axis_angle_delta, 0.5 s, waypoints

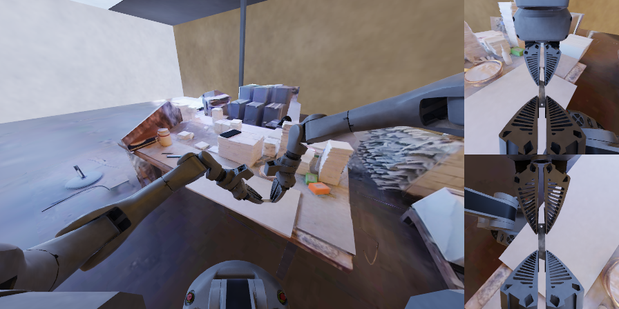R 366 -177 79, -2 17 -98, 99 14 0, 16. L 356 -109 85, 10 -72 -68, -99 -14 0, 17. Base. Camera -117 25 610, 86 0 -51, 0 -100 0

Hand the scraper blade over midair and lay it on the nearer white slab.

right position: 0.4 -1.4 1.9; rotation: 0.47 0.10 -0.87 8.0; gripper: 6.4
left position: 0.2 0.1 -1.4; rotation: 0.50 0.35 0.79 0.2; gripper: 1.2
base: 0.0 0.0 0.0
